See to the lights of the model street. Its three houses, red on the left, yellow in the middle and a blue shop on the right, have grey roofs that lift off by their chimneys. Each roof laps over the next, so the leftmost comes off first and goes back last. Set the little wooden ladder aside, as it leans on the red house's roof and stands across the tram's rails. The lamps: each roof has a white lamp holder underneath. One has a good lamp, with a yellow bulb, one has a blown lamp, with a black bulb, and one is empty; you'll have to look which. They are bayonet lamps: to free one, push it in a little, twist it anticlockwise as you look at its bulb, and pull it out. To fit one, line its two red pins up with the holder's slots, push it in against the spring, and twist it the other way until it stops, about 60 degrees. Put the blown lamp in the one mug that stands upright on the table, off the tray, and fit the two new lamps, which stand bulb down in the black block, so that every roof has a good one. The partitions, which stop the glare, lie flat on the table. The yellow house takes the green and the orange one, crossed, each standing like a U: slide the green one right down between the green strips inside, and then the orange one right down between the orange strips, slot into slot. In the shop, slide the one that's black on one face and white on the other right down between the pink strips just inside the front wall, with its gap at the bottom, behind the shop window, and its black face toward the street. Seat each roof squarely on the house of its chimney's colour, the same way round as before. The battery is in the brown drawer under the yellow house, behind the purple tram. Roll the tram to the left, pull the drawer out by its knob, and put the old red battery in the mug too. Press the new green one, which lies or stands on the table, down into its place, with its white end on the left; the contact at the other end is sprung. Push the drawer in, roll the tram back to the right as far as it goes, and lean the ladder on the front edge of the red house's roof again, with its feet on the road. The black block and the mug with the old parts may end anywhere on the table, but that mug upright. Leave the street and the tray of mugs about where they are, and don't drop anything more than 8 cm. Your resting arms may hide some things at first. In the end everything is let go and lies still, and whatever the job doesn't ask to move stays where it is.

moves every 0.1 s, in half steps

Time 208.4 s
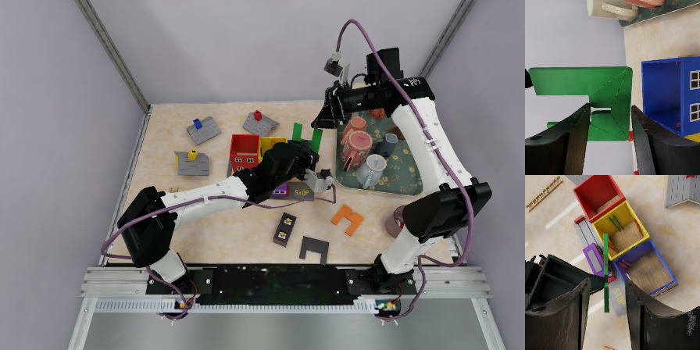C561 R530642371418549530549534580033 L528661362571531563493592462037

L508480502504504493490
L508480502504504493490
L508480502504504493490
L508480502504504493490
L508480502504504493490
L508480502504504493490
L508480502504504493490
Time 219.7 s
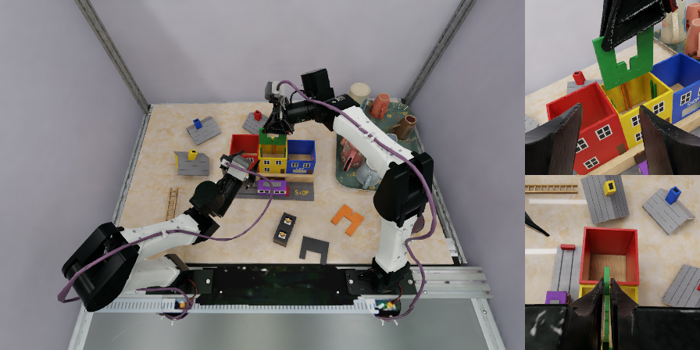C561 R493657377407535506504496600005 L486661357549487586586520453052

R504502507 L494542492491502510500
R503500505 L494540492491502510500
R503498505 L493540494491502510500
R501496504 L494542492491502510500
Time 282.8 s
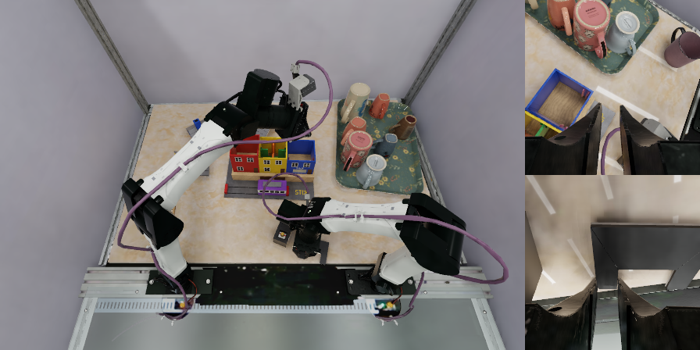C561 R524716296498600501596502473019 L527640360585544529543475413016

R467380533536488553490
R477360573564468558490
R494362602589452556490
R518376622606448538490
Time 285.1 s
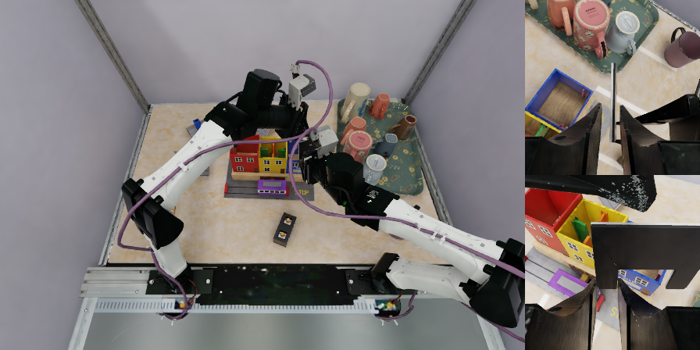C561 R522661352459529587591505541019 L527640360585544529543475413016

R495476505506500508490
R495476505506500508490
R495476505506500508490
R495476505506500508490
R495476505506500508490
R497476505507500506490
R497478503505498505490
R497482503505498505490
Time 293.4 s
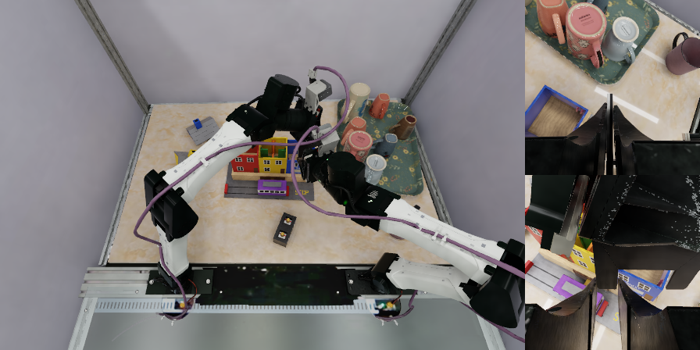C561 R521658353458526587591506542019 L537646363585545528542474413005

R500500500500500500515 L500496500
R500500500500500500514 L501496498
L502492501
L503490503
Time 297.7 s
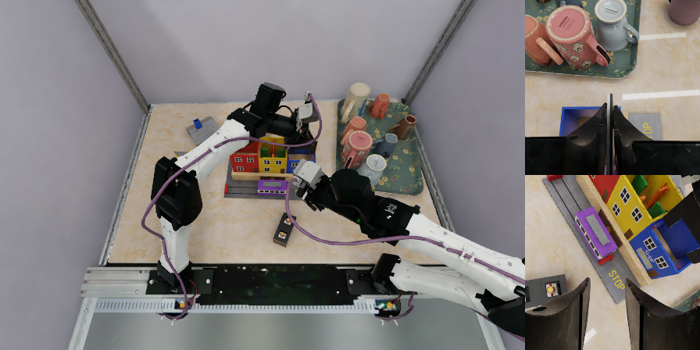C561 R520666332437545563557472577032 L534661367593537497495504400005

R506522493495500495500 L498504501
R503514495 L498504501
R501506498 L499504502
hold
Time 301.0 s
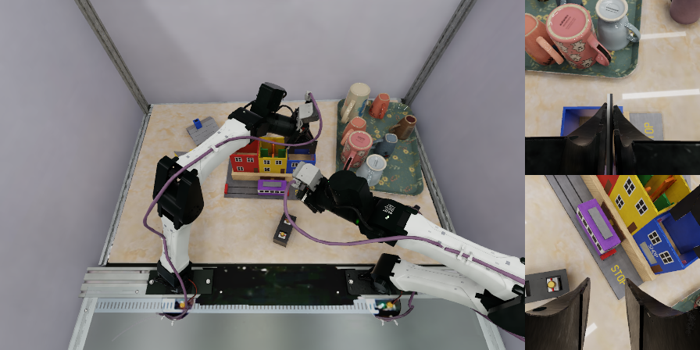C561 R521668331438547562556472578032 L534662367593537497495504400005

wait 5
L502506501
L501512502498500501496
L501526504495500503496
L503538505493500504496
L505550505490500506496
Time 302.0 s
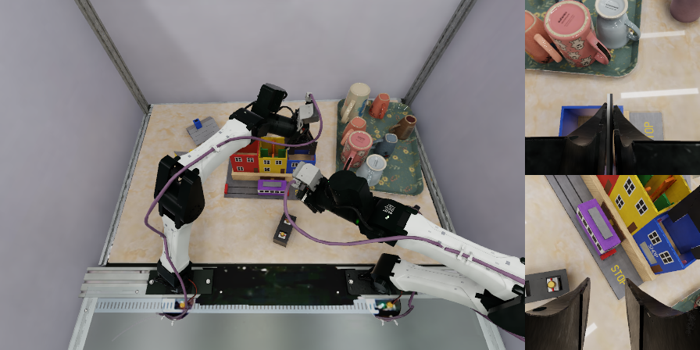C561 R521668331438547562556472578032 L534664368592538496495503400005

L507554506490500508496
L507554504490500506496
L505552503490500506496
L503540503493500504496
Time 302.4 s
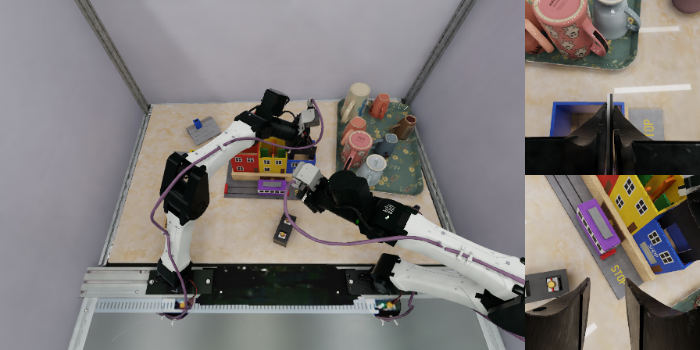C561 R521668331438547562556472578032 L535671368591541494495498400005

L503534503495500505496
L501526502
L501522504
L499512504
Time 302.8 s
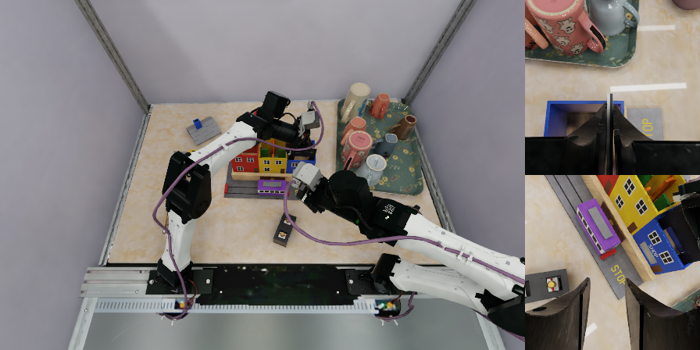C561 R521668331438547562556472578032 L535674368591542493494495400005

L499508504
L499508504
L499508504
L499508504
L499508502
L499508502
L499508502
L499508504
L499508504
L499508504
L499506504
L499504504
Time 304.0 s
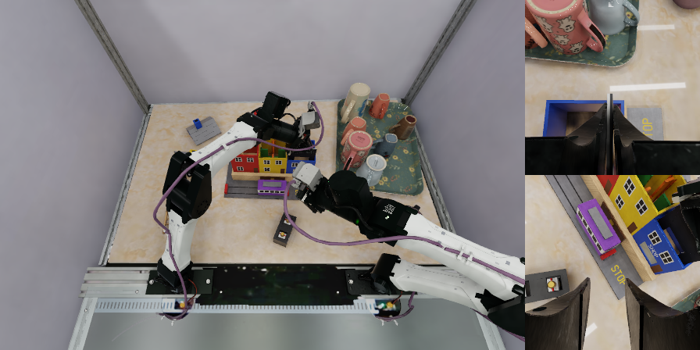C561 R521668331438547562556472578032 L535675368590542493494495400005

L499502502
hold
hold
L499502504
L499502504
L499502504
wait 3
L504476507515498491496
L509452513528500480496
L508466510528500480496
L506478510528500480496
L504482507525500484496
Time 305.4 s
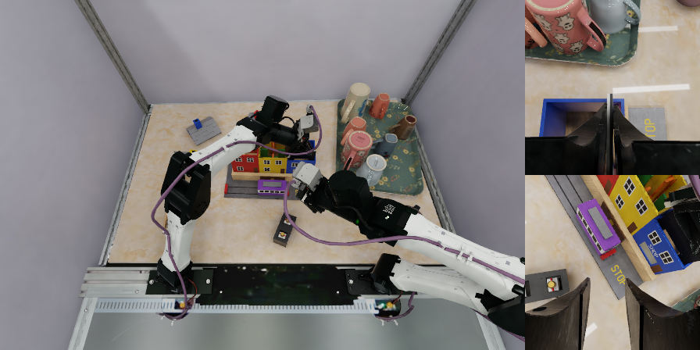C561 R521668331438547562556472578032 L535677368591541494494497400005

L504486507519500489496
L501502504510500494496
L498520499502500501496
L498520501
L500518500
L500518500
L500518500
L500518500
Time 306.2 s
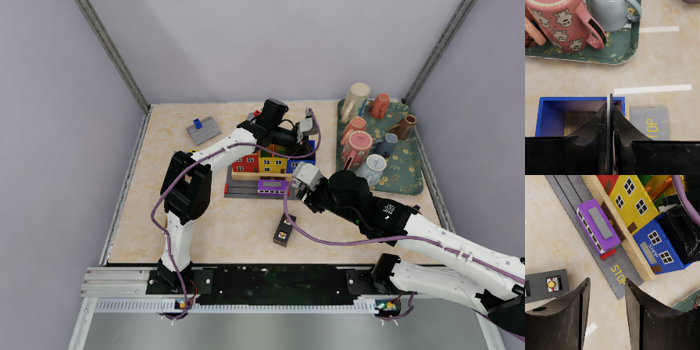C561 R521668331438547562556472578032 L535679368591540494494498400005

L499518502
L500516500
L499508502
hold
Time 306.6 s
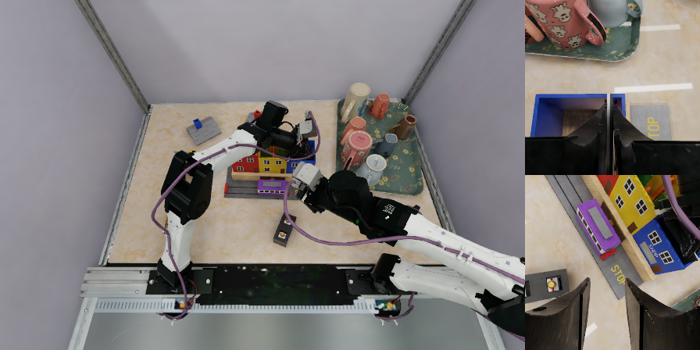C561 R521668331438547562556472578032 L535682368591541494494498400005

hold
hold
L500500500502500499514
L500500500502500499512
L500498500502500499510
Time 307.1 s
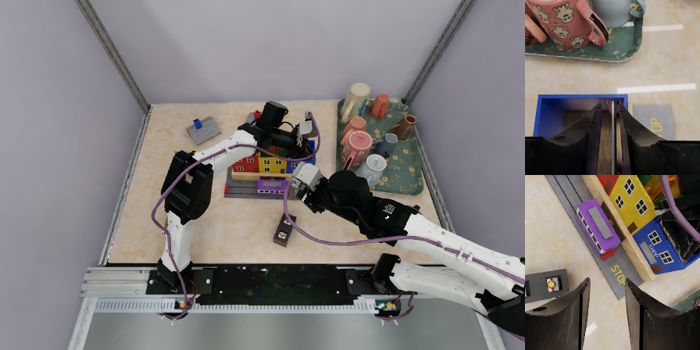C561 R521668331438547562556472578032 L535682369591540495494501400016

hold
L498500493
L498500493
L498500493
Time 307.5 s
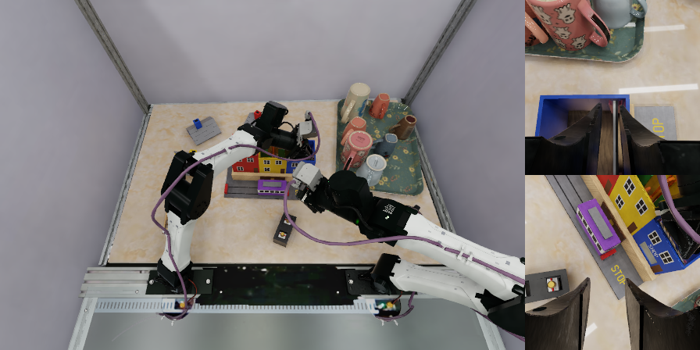C561 R521668331438547562556472578032 L535682369592540495495501400016

L498498493
L498498493
L499496496
L499496496
L499496496
L499496496
L499496496
L499496496
L499496496
L499496496
L499496496
L499496496
L499496496
L499496496
L499496496
L499496496
R516492508497508503500 L496458493503500495506
R531482516497514505500 L492422490510500492506
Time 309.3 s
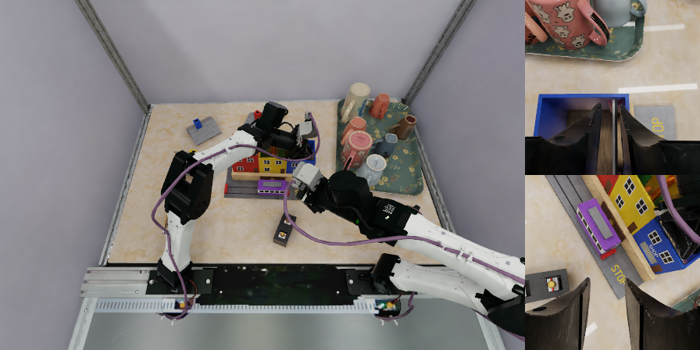C561 R521669331438548562556472578032 L535682369591540496495501400019

R552472522489522510500 L476394481518502492505
R566458523484526514500 L460370471524504494500
R588458529478538515500 L407414470525498517500
R600464530471544515500 L359478472525492539500
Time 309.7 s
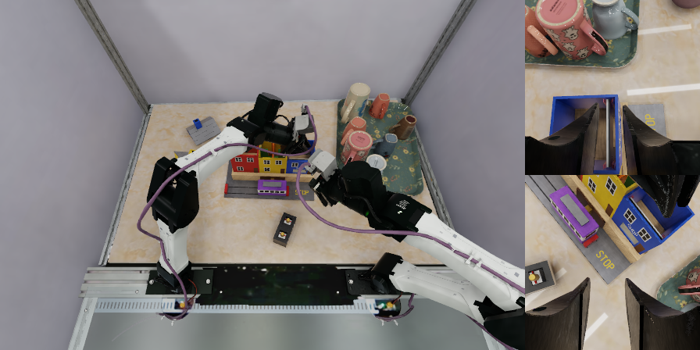C561 R530667336446550567567478571032 L532669365592539497493508401021

R615478526467552514500 L369536431519490554500
R624490517464556513500 L402568392514490559500
R623488505465558514500 L458562359510490548500
R619482496469558517500 L499536345514490535500
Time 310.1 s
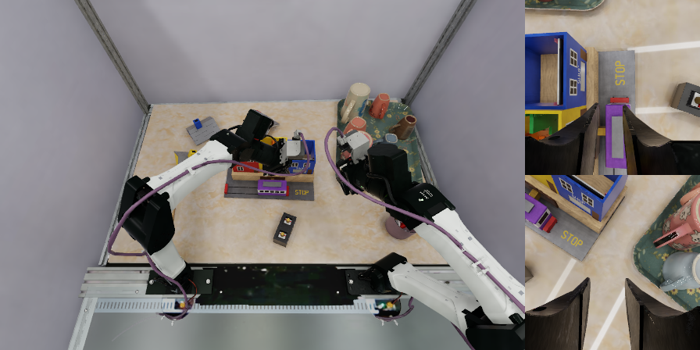C561 R553665342469560574589491545032 L516676346578562501493511401021

R599486494471550515500 L510524350517492523500
R580496496474542514500 L511520362516490517500
R550498497479528511500 L510548414508492518500
R534496496485518509500 L512578455496494522500
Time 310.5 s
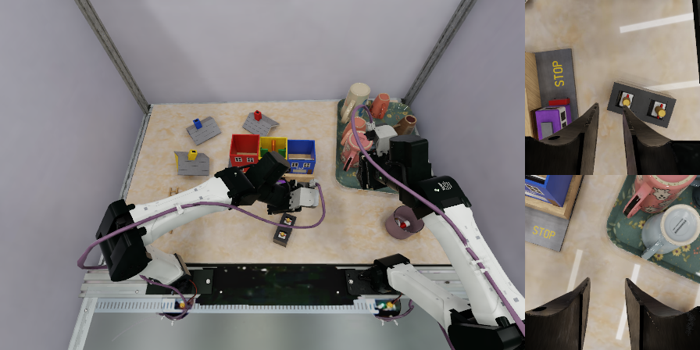C561 R566665342484568572597499523032 L517681320570571500486513402021

R521486497494512509500 L511574499495492517500
R516478500500508508500 L506566516496492515500
R511492497499506504500 L495544513497498510500
R506510493495504497500 L486522513497502505500
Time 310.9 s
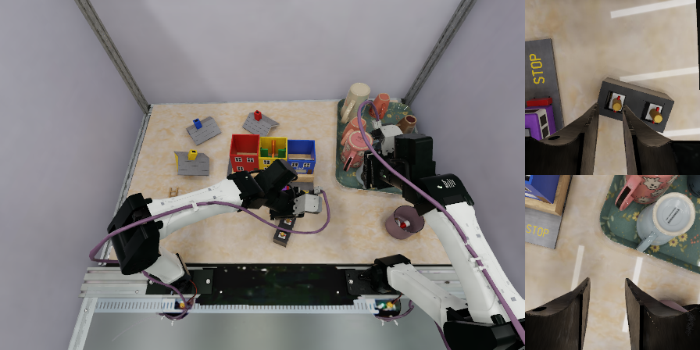C561 R569665342486569571598500519032 L517690320564576498487508401021

R502510492 L489514510
R502508494 L490514508
R502506494 L495512503
R503506497 L498512501
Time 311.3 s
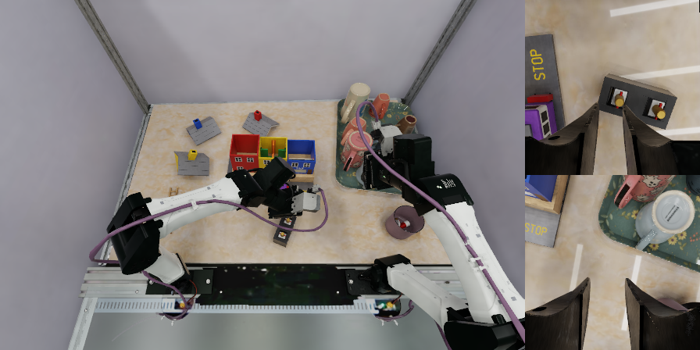C561 R569666341487570570598499518032 L516690320564577497487507401021

R501506496 L499512502
R503506497 L499510502
R503504497 L499510504
R501504496 L499510504
R501504496 L499510504
R501504496 L499510504
R501504496 L499510504
R501504496 L499510504
R501504498 L499510504
L499510504
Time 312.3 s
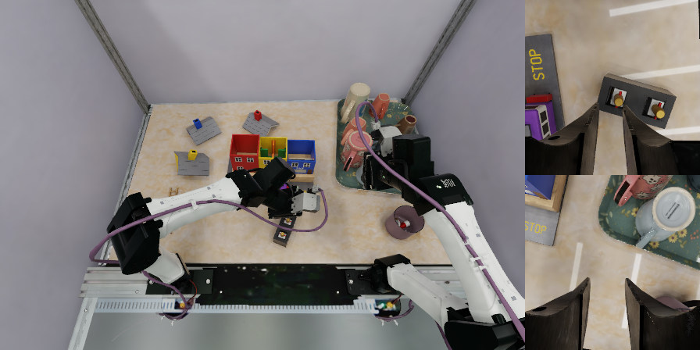C561 R569666341488571570598499518032 L516690320564577497487507401021

L499510504
L499510504
L499510502
L502506501
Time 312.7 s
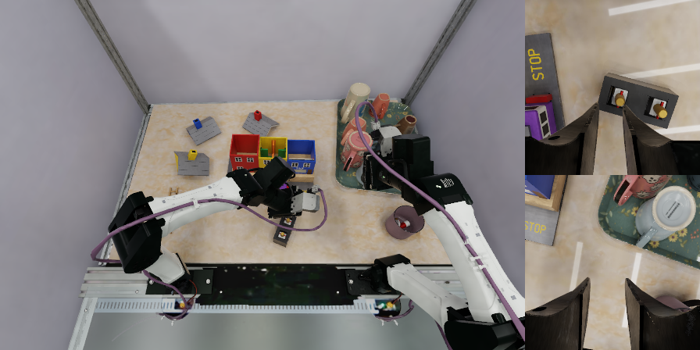C561 R569666341488571569598499517032 L516691321563577496486507401021

hold
hold
hold
L501508498499500502512
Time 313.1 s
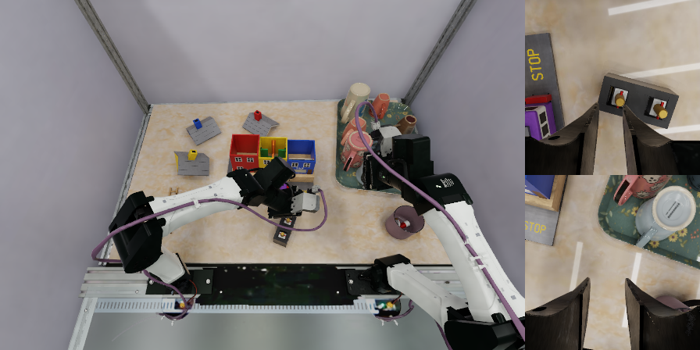C561 R569666341488571569598499517032 L516691321563577496485507401023

L501516496497498505512
L499532496494498509509
L499544496493498513500
L499544496493498513500
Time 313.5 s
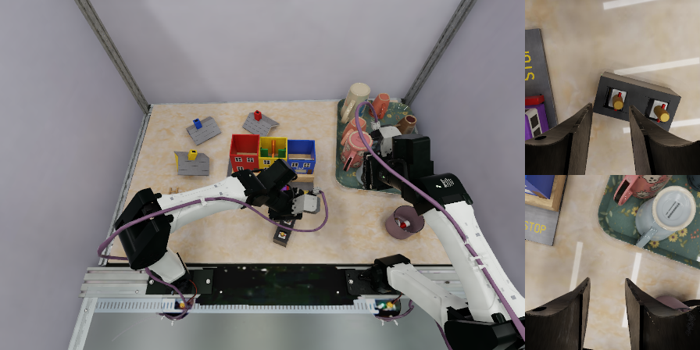C561 R569666341488571569598499517032 L516696321560580494485503401033

L497538495493498511500
L499528496494498507500
L499520496497498505500
L499514498
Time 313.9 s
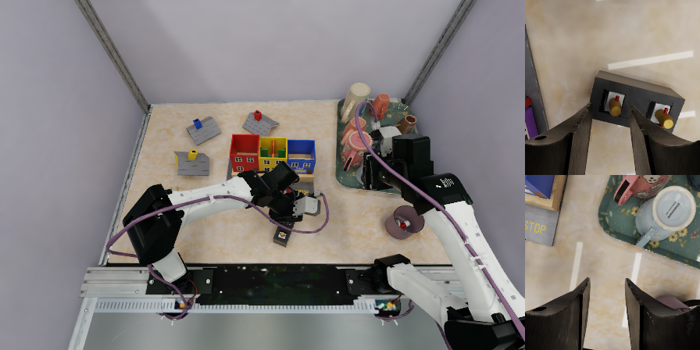C561 R569667341488571569598499517032 L515701320557582491485500401033

L499508498
L501504498
hold
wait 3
R500500500500500500509 L501502498499498502466
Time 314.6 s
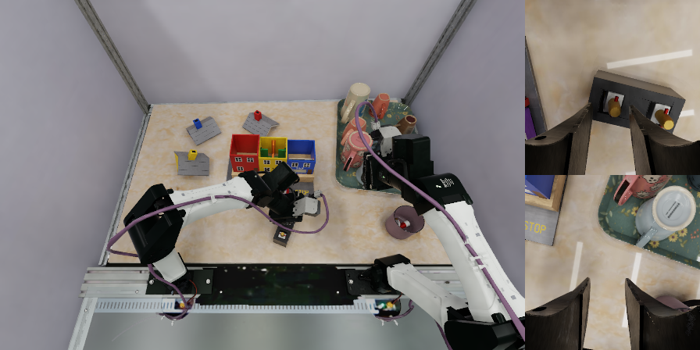C561 R569667341488571569598499517034 L515701320556582491485499401027

R500500500500500500509 L501502498500498500466
R500500500502500501507 L500502500500498500479
L500502500500498500490
L500502500500498500490
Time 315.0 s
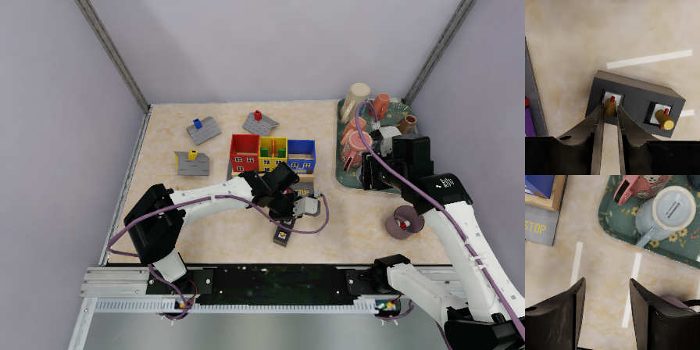C561 R569667341488571569598499517041 L515701320556582491485499401011

L501502498500498500490
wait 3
L498502499499498502490
L505462505505498495490
L512422511510498486490
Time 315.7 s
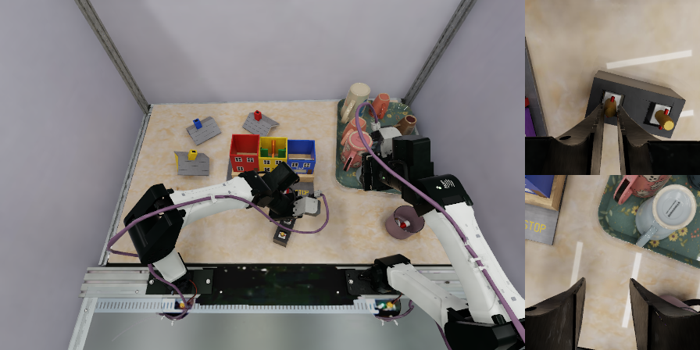C561 R569667340488571569598499517041 L515701320556582491485499401012

L510400509512498485490
L508378508513498483490
L505358505514498479490
L498352499514496479490
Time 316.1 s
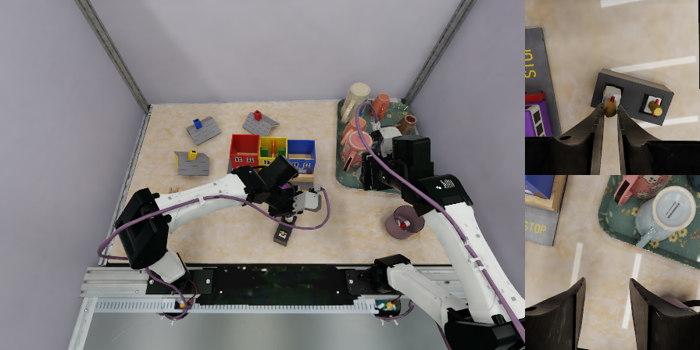C561 R569667341488571570598499517041 L516690321560579494486503401012

R499498502 L495348495500486477490
R499496504501498502500 L491346487488474476490
R475468502519490513500 L487362495458454477490
R452438500539480525500 L484380498434438475490
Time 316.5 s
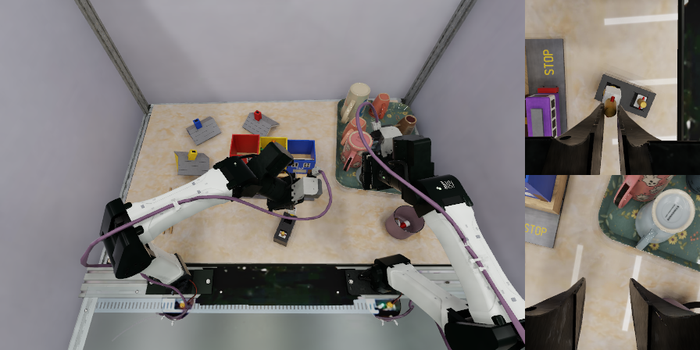C561 R568665341487568572598500518041 L516673320568573497499497400011

R419414477561468536500 L480410513414428480490
R395400458575456546500 L481432518405424486490
R377394448581448554500 L484426514403428483490
R372388450582444558500 L486418515404430481490
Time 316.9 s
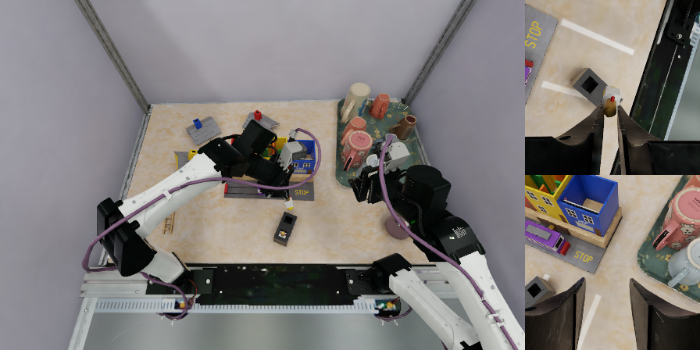C561 R555654333459533585591509540041 L512665326574567496534458416012

R371376454579442564500 L483408516404432479490
R371370456576440565500 L481396518405434477490
R373380455568442565500 L480388522403436475490
R376386451562444565500 L476388523401438474490
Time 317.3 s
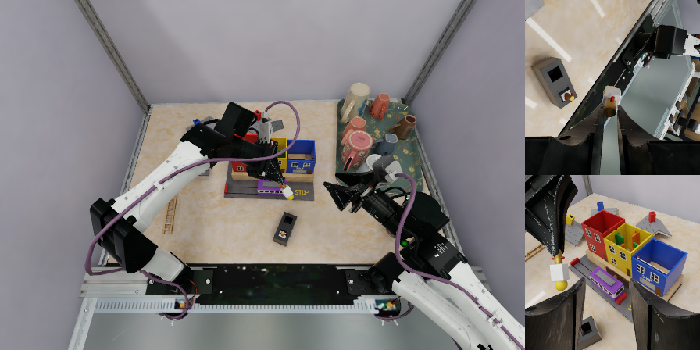C561 R534644327431492572571515569041 L508654331581558497552425458011

R385410456550450556500 L473388526401442474490
R395428465539458547500 L468388529404446473490
R424432497526478534500 L470400527422456476490
R447428521517494523500 L474412522437466480490
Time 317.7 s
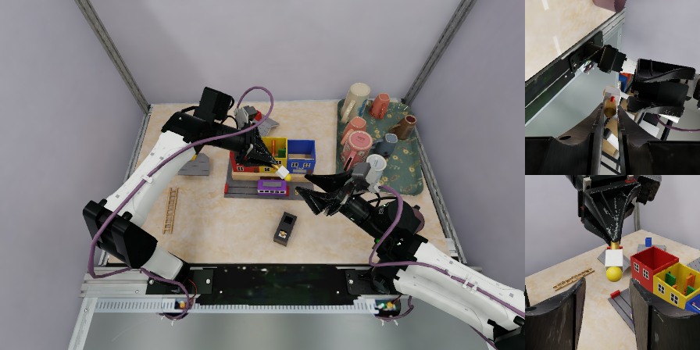C561 R518641323422473556553516583041 L503644338587550500550413504012

R471434525510502517500 L482432512461480484490
R480440520507502512500 L488446507478488488490
R491472510503502505500 L490474497489498493490
R492512506495502495500 L492494492497504497490
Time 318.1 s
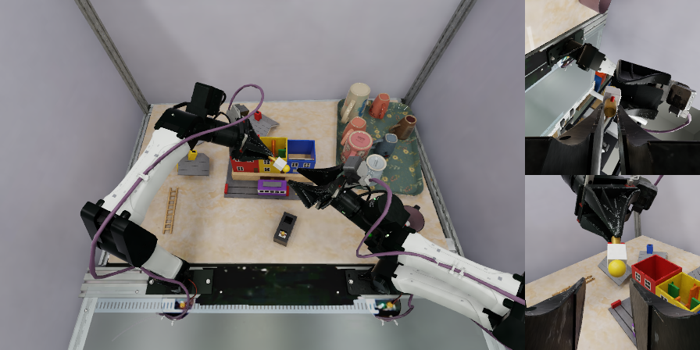C561 R514639327422471555553516583041 L500639340589546501545413522012

R495518505494502492500 L494494492
R495518505496500493500 L496494493
R497516505495500495500 L495494495
R497512505495500495500 L495492495
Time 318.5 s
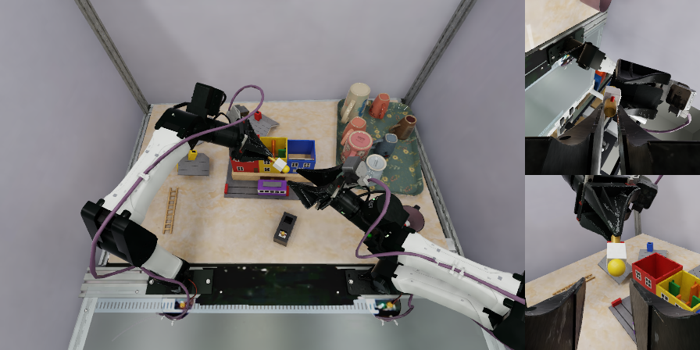C561 R513640327422472556553517583041 L500640340589546500545414523012

R497512505495500495500 L496490493
R497512505497500495500 L495490495
R497512505497500495500 L495490495
R497512505497500495500 L495490495
R497512505497500495500 L495490495
R497512505497500495500 L495490495
R497512505497500495500 L495490495
R497510505 L497490495
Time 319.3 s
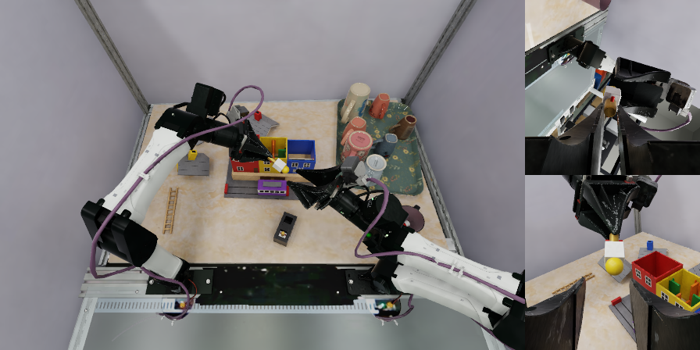C561 R513640327422472556553517583041 L500640340589546500545414523012

R498508501 L497490495
R498504499 L497490497
L497490497
L497490497
L497490497
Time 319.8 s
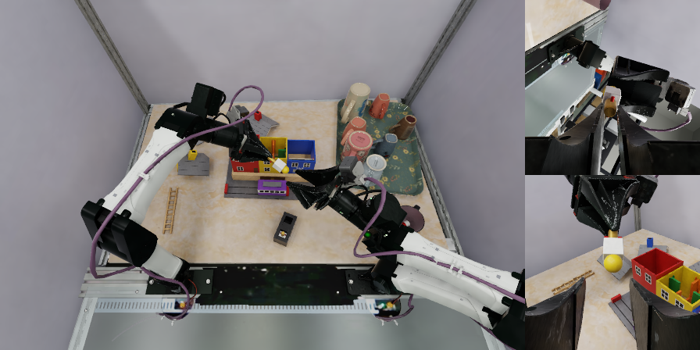C561 R513642327421474556553517583041 L500640340589546499545414523012

R492460506508500510500 L499492498
R488420513515498522500 L499494498501500498490
R477420525514498524500 L501496498
R471420532512498524500 L501496498
